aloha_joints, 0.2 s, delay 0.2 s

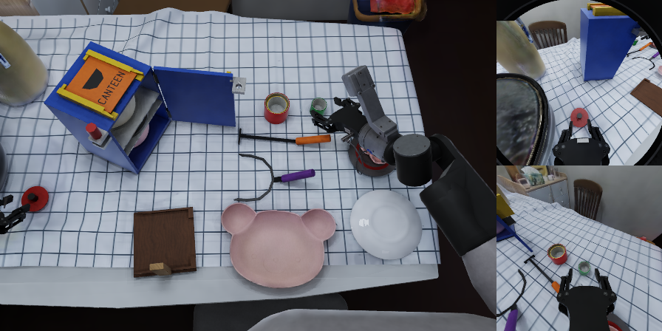R joints 19 29 -34 -83 31 30 5, 566 -111 62, 71 41 -57, 50 -86 0, 55. L joints 27 65 -9 -64 -40 -1 -52, 356 550 52, 62 -36 -70, -50 -86 0, 37. Camera 116 73 856, 37 -1 -93, -1 -100 0
[0.478, 1.141, -0.165, -1.123, -0.696, -0.024, -0.910, 0.53, 0.332, 0.506, -0.590, -1.457, 0.540, 0.516, 0.086, 0.78]

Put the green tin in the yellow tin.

[0.478, 1.141, -0.165, -1.123, -0.696, -0.024, -0.910, 0.51, 0.329, 0.508, -0.591, -1.441, 0.536, 0.502, 0.091, 0.78]
